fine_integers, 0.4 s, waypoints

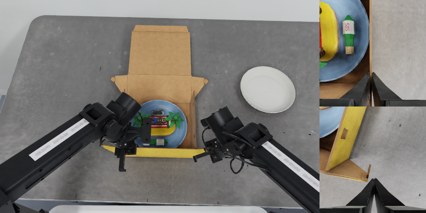R 228 -172 90, 20 7 -98, 33 -94 0, 0. L 236 74 98, 0 -26 -96, -100 3 -1, 3. Camera -1 -2 848, 45 0 -89, 0 -100 0
22814,-17192,9041,-30406,-5177,-3309,0,23557,7370,9812,20540,-21106,2860,263

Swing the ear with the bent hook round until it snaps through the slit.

21870,-14827,9045,-30441,-5184,-3133,0,23551,7343,9765,20568,-21050,2750,0
